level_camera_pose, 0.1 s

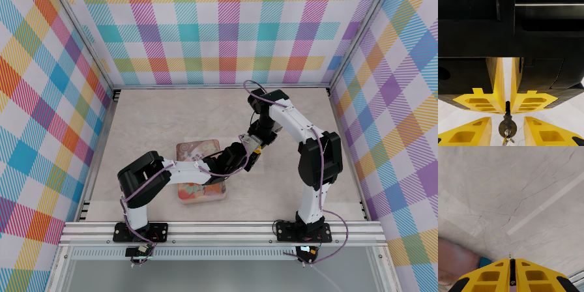R 145 817 475, -8 99 -9, 70 -1 -71, 4. L 126 819 455, 65 41 64, 70 0 -71, 25. Camera 959, -1 87 50, 100 1 0
R536704369492599491570499429004 L531705364565541564570500429025

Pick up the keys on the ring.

R536704369492599491570499429000 L531705364565541565570501429016
